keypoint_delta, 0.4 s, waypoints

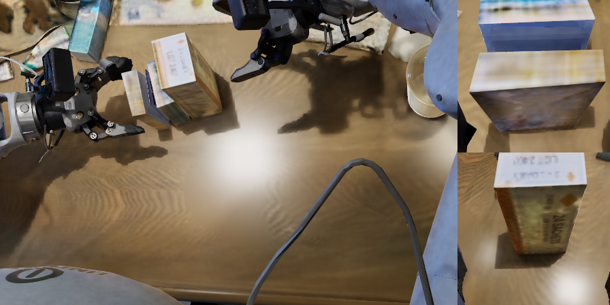R -154 680 294, -92 34 -20, -22 0 98, 100. L -317 771 258, 95 24 21, 21 0 -98, 98. Camera 851, -21 96 20, 98 21 0

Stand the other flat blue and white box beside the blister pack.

R500500500501500495499500504 L456440490488536491488535501
